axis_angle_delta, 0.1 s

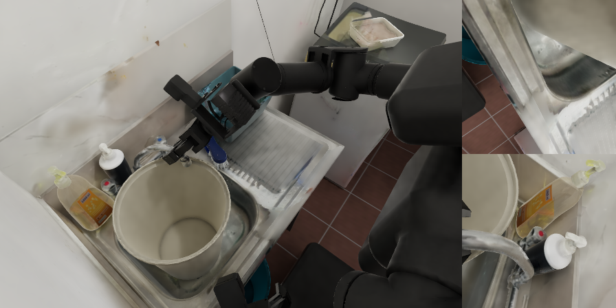R 514 150 369, 47 54 -69, 43 -83 -36, 28. L 170 250 234, 35 -57 -75, -54 -77 33, 107. Camera 142 368 933, 37 -45 -81, -78 -63 -1

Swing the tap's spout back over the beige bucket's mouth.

right position: -0.6 1.5 0.0; rotation: 0.67 0.08 -0.74 2.7; gripper: 2.7
left position: 0.0 0.0 0.0; gripper: 10.6
